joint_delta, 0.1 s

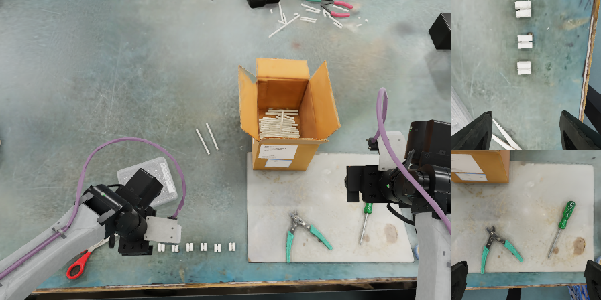R joints -13 75 91 -80 -5 -12, 275 -349 299, 44 -1 -90, 0 -100 1, 90. L joints -35 85 62 -62 6 55, 207 137 116, 0 -12 -99, -100 0 0, 51. Camera 12 -48 907, 49 0 -87, 0 -100 0

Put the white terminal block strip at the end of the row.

L616432441538664630501
